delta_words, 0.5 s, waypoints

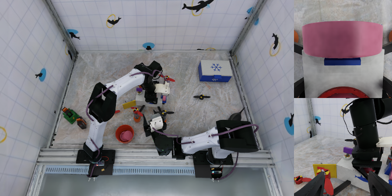R -5 750 334, -35 3 94, 94 -1 35, 52. L 33 857 488, 31 95 -4, -11 0 -99, 74. Camera 950, -2 87 49, 100 2 0

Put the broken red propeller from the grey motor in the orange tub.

R right 0 open 1 L left 7 up 1 away 37 ccw 13 tipright 1 close 40
